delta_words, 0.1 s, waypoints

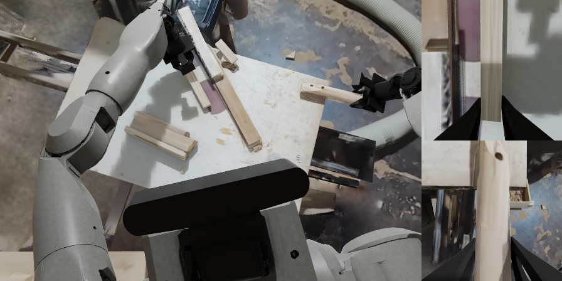R 442 1090 419, -46 88 13, 28 1 96, 43. L -91 1087 528, 27 93 -25, -88 13 -46, 26. Camera 1115, -1 97 25, 100 1 0

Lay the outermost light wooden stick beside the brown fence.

R left 5 away 1 tipaway 1 ccw 1 tipleft 1 close 43 L down 8 away 1 ccw 1 close 26
